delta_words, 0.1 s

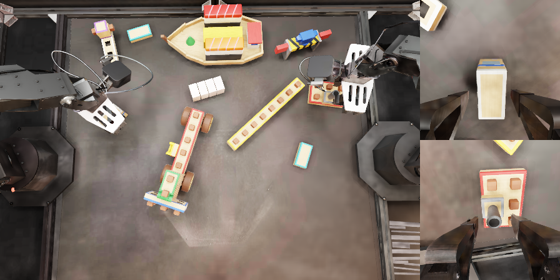R 318 634 202, 0 100 0, 15 0 99, 39. L -261 656 143, 2 100 1, 78 -1 -62, 52. Camera 697, 0 99 13, 100 0 0

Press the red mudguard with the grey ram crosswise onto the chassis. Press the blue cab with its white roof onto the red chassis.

R right 1 down 3 near 1 tipaway 0 close 1 L right 5 down 4 away 4 tipaway 1 tipright 1 open 1
